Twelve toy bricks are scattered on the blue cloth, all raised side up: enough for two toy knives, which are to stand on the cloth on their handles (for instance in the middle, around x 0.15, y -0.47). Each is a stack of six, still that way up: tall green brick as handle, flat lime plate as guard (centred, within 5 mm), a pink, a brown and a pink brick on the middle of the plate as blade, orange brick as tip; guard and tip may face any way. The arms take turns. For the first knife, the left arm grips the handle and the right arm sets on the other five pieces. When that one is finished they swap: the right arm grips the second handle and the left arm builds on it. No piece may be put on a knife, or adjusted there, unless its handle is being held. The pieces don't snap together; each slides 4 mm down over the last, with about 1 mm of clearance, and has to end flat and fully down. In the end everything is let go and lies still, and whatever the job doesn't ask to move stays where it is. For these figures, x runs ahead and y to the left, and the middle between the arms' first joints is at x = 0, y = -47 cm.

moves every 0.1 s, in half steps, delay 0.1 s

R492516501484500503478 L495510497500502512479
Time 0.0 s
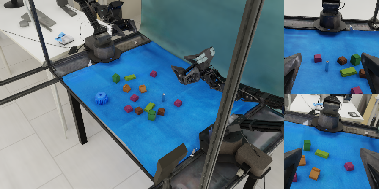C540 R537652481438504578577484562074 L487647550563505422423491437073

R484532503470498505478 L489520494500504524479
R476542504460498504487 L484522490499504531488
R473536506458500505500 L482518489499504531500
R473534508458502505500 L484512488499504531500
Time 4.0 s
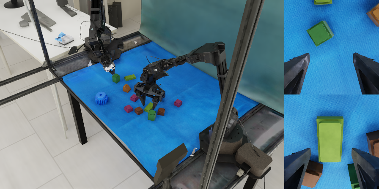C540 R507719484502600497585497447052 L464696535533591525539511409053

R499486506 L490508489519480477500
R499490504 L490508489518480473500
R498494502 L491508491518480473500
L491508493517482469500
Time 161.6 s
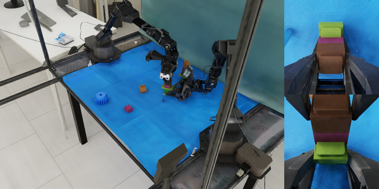C540 R535722512417544536541502591031 L534701518499600499536501593046

R501498506 L503490495500498498512
R503500506 L503472495498500498506
R501498506 L503456495
R503500506 L503440493
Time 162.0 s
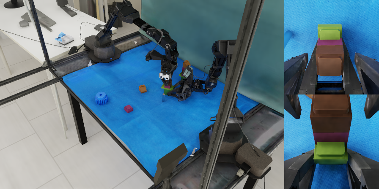C540 R535722512417543536541502591031 L534700518498600500536501593057

R503500506 L503428493
R503500506 L478430477497494496500
R501498506 L457434460495488495500
R501498506 L455448459495490495500
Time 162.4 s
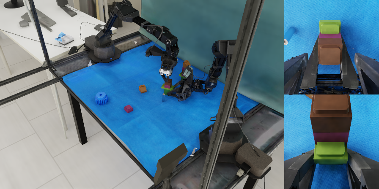C540 R535722512417543536541502591031 L533694518497600501532500595057

R501500506 L443464450495488495500
R501498506 L437482451495482497500
R501498506 L445486460495486497500
R501498506 L440492457495484497500
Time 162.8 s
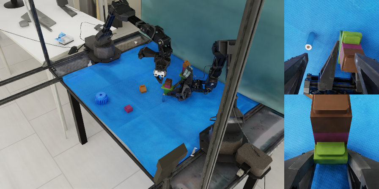C540 R535722512417543536541502591031 L522692510498600500523500597057

R501498506 L438498455497480496500
R501498506 L452496463497486496500
R501498506 L447496460495486497500
R501498506 L441502459495478497500
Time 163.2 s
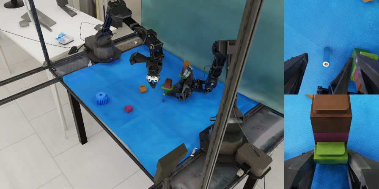C540 R535722512417543536541502591031 L514694504498600500513500599057

R501498506 L436504458495474497500
R501498506 L432504452495476497500
R501498506 L434504454498476498500
R501498506 L438506455498476498500
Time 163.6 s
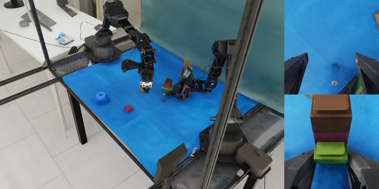C540 R535722512417543536541502591031 L503697496499600499494501600057

R501498506 L443510461498476498500
R501498506 L445514460498476498500
R501498506 L450514464498476498500
R501498506 L450514466498474500500
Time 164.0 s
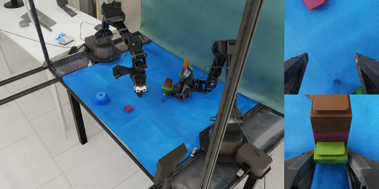C540 R535722512417543536541502591031 L494700490500600499478501597057

R501498506 L454512467498474498500
R501498506 L458510466498474498500
R501498506 L462508468498476498500
R501498506 L467508469498476498500
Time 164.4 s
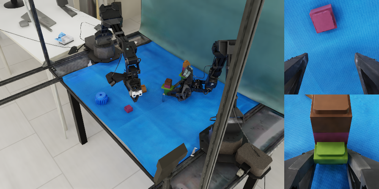C540 R535722512417543536541502591031 L488703487499600500463500593057

R501498506 L478502475496484499500
R501498506 L482502479496486499500
R501498506 L485504480496484499500
R501498506 L487504482496484499500
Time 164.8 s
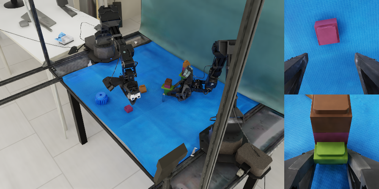C540 R535722512417543536541502591031 L485706484500600501452499588057

R501500506 L489504483496484499500
R501498506 L490504485496482499500
R501498506 L492504487496484499500
R501498506 L492508491498490498500
